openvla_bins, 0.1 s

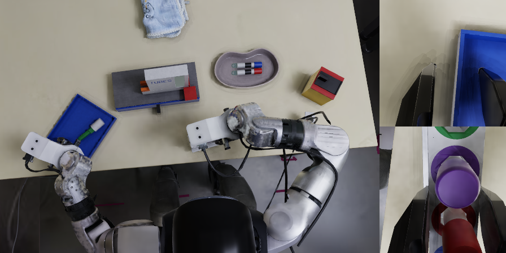R 69 22 853, -32 23 92, -28 -95 14, 30. L -361 50 905, -58 -23 78, 50 -86 12, 30. Camera 921, 0 -15 -99

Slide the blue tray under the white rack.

128 128 128 128 128 128 48 128 128 128 128 128 128 95
